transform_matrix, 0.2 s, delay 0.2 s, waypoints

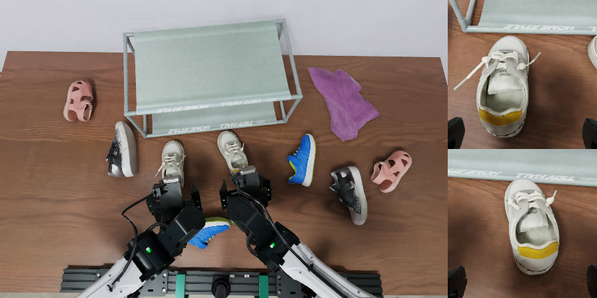R 280 -46 107, 78 20 -59, 24 -97 -1, 88. L 255 128 111, 80 6 -60, 11 -99 5, 87. Camera 150 6 848, 28 -1 -96, 2 -100 1
right matrix: 0.573 0.239 0.784 0.280 0.129 -0.971 0.201 -0.046 0.809 -0.014 -0.587 0.107; gripper: 0.088
left matrix: 0.590 0.114 0.800 0.255 0.105 -0.992 0.064 0.128 0.801 0.047 -0.597 0.111; gripper: 0.087

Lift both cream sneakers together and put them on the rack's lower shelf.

right matrix: 0.575 0.237 0.783 0.278 0.145 -0.971 0.188 -0.051 0.805 0.006 -0.593 0.099; gripper: 0.089
left matrix: 0.596 0.126 0.793 0.252 0.065 -0.992 0.109 0.139 0.800 -0.013 -0.599 0.097; gripper: 0.088
